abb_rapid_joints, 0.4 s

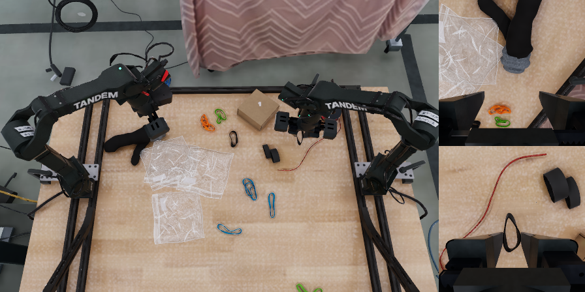R joints -37 94 58 -54 0 63, 164 -243 63, -1 0 -100, 19 98 0, 24. L joints 40 89 70 -62 0 13, 195 224 143, 11 -12 -99, 89 45 4, 79. Camera -276 23 1043, 38 0 -92, -1 -100 0
T_ROB_R: MoveAbsJ [-36.9,94.5,58.0,-53.8,-0.2,63.2], vmax, fine, tool0;
T_ROB_R: g_MoveTo 23.6;
T_ROB_L: MoveAbsJ [39.9,88.9,70.3,-61.6,0.0,12.8], vmax, fine, tool0;
T_ROB_L: g_MoveTo 79.0;

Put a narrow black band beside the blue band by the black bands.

T_ROB_R: MoveAbsJ [-32.2,97.8,63.4,-55.5,0.2,59.5], vmax, fine, tool0;
T_ROB_R: g_MoveTo 0.0;
T_ROB_L: g_MoveTo 79.8;
